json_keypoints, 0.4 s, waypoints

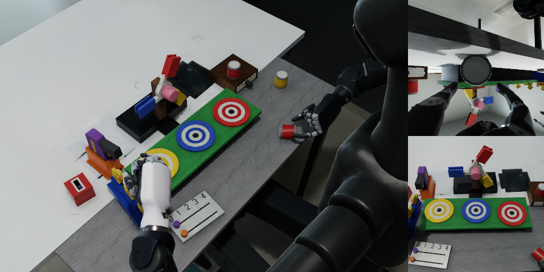R 317 -200 43, 71 56 -43, -62 78 -1, 51, tips 12 89 171, 12 156 187, -2 93 119, -22 96 123, -41 100 123. L 430 284 223, 88 -8 -48, 15 -90 41, 51, tips 31 97 166, 32 169 174, 30 105 106, 50 108 102, 68 113 99. Camera -67 579 1036, 43 -45 -78, -72 -70 0
{"right": {"points": [231.5, -267.2, 94.3, 338.7, -228.2, 43.0, 294.6, -172.5, 42.4], "thumb": [12.5, 88.9, 170.8], "index": [12.1, 155.6, 186.6], "middle": [-2.2, 92.7, 118.5], "ring": [-21.6, 96.4, 123.4], "little": [-40.7, 99.8, 122.6]}, "left": {"points": [324.5, 293.4, 280.5, 434.8, 252.3, 238.1, 424.5, 316.2, 208.8], "thumb": [30.6, 96.7, 166.3], "index": [32.3, 168.7, 174.1], "middle": [30.4, 105.4, 105.7], "ring": [50.5, 107.9, 102.3], "little": [67.5, 113.4, 99.3]}}

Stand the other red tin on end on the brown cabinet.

{"right": {"points": [237.7, -264.0, 84.0, 346.5, -226.2, 32.4, 297.2, -165.6, 32.0], "thumb": [12.5, 89.0, 170.7], "index": [12.2, 155.0, 186.6]}, "left": {"points": [324.4, 293.2, 280.4, 435.2, 249.7, 239.0, 424.0, 318.4, 207.6], "thumb": [30.6, 96.8, 166.3], "index": [32.3, 168.5, 174.1]}}
